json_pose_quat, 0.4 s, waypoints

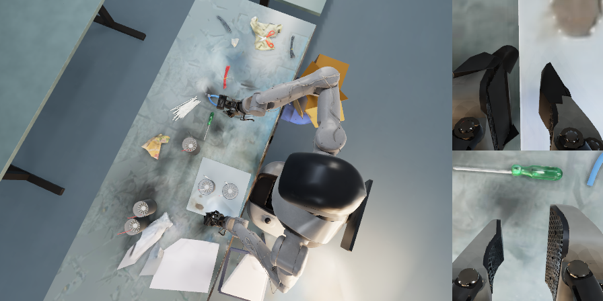R 493 -278 285, 67 12 -74, 17 -98 0, 26. L 367 313 23, 81 14 -57, 8 -99 -13, 12. Camera 319 90 1424, 7 -14 -99, -92 -39 -1
{"right": {"position": [0.493, -0.278, 0.285], "rotation": [0.033, -0.928, -0.081, -0.362], "gripper": 0.026}, "left": {"position": [0.367, 0.313, 0.023], "rotation": [0.077, -0.885, -0.007, -0.459], "gripper": 0.012}}

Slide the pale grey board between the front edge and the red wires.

{"right": {"rotation": [0.032, -0.928, -0.081, -0.362]}, "left": {"position": [0.366, 0.283, 0.021], "rotation": [0.057, -0.887, -0.002, -0.457], "gripper": 0.009}}
